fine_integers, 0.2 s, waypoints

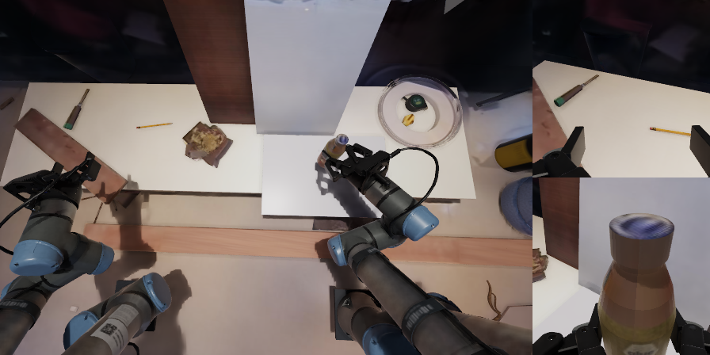R 539 -270 213, 75 51 -42, 57 -82 0, 54. L 473 488 263, 84 32 -43, 36 -93 0, 87. Camera 310 -87 842, 21 3 -98, 3 -100 -2
53897,-26967,21303,-22981,-7143,-14737,5418,47347,48807,26346,-24592,-4492,-15564,8749

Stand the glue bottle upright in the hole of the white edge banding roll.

63136,-35494,20698,-24181,-5154,-15504,1403,47356,48811,26360,-24584,-4491,-15575,8734
